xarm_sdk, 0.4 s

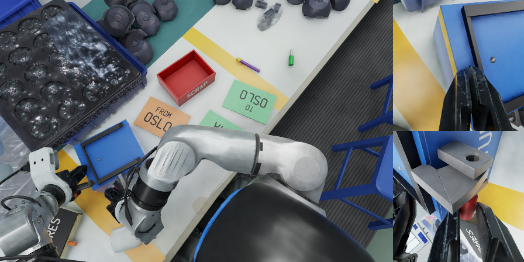R 295 96 73, 74 5 -66, -65 30 -70, 13. L 375 88 101, 25 -56 -79, -61 -73 32, 0. Camera 102 10 690, 18 -25 -95, -82 -57 0
right.set_servo_cartesian([294.9, 95.9, 73.0, -133.5, 15.0, -99.7])
right.set_gripper_position(138)
left.set_servo_cartesian([375.4, 87.7, 100.7, 158.3, -31.5, -28.2])
left.set_gripper_position(0)

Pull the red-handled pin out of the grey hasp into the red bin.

right.set_servo_cartesian([298.9, 104.0, 72.7, -133.9, 15.2, -99.7])
right.set_gripper_position(0)
left.set_servo_cartesian([369.9, 92.0, 89.2, 158.4, -29.2, -27.7])
